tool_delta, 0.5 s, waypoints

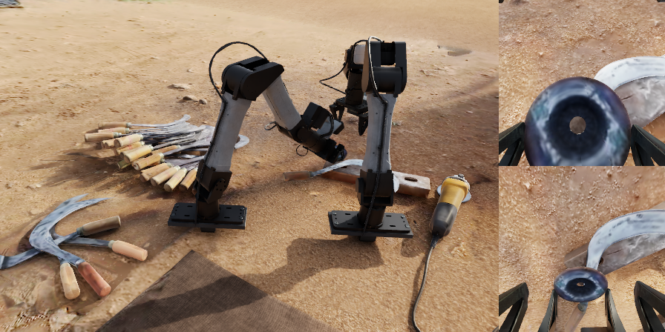R 348 538 1098, 1 100 -1, 62 -1 -79, 98. L 282 610 1046, 63 60 49, 61 0 -79, 93. Camera 701, 0 54 84, 100 0 0

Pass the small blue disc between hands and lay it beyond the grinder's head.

R500499503500499501500 L534499487500513499459
